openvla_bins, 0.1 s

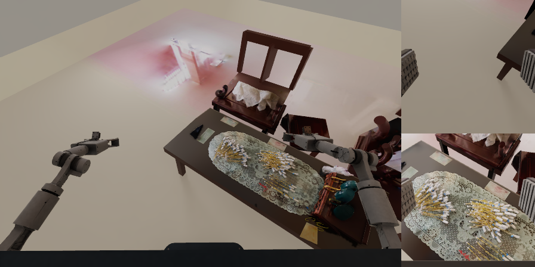R 437 4 897, -1 -19 98, 100 -1 1, 81. L -442 31 913, -2 -15 99, 100 0 2, 81. Base. Camera 1232, -1 -61 -79

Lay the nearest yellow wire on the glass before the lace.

128 128 128 128 128 128 255 128 128 128 128 128 128 255 132 128 130
